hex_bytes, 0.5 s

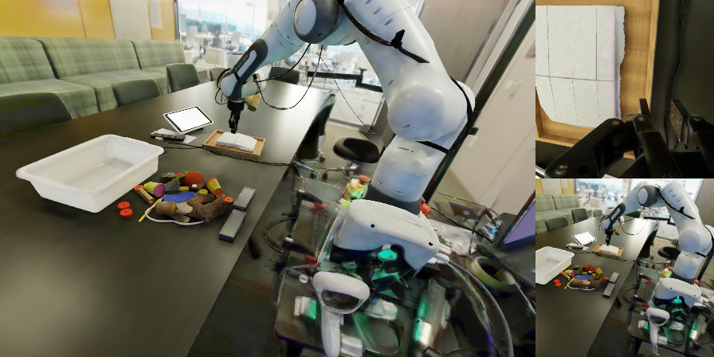R -101 417 1099, -1 97 23, -11 23 -97, 26. Camera 560, 8 52 85, 99 -15 0

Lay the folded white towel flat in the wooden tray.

7FE7FE7F9806802802B50
